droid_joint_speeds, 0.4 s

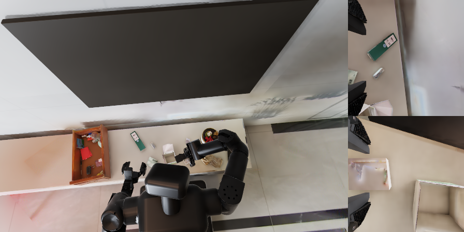R joints -74 -32 128 -104 -32 42 16, 282 -141 34, -4 9 -99, 96 29 -1, 73. L joints 58 13 6 -144 10 25 -2, 270 233 230, 81 -12 -57, -16 -99 -2, 82. Camera 50 -22 1456, 40 -3 -92, -10 -100 -1

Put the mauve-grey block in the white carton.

[0.01, 0.00, 0.01, 0.01, 0.03, -0.03, 0.00, 0.25, 0.00, 0.00, 0.00, 0.00, 0.00, 0.00, 0.00, 0.00]
